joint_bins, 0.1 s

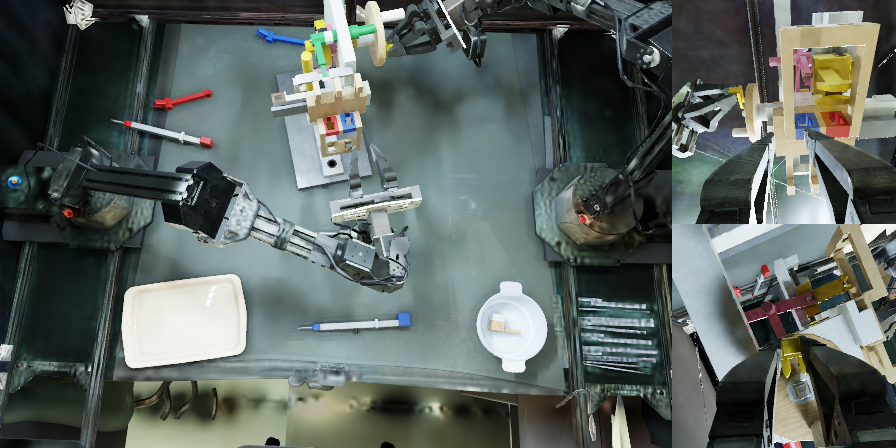R joints -57 10 16 -113 -70 -88, 235 -77 198, -36 79 -49, -92 -21 34, 14. L joints -16 59 -42 79 118 69, 54 -34 167, 97 23 0, -23 97 0, 22. Camera -303 -5 972, 27 2 -96, 4 -100 -1

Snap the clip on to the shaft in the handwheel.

129 126 130 129 132 124 0 128 128 128 128 128 128 88
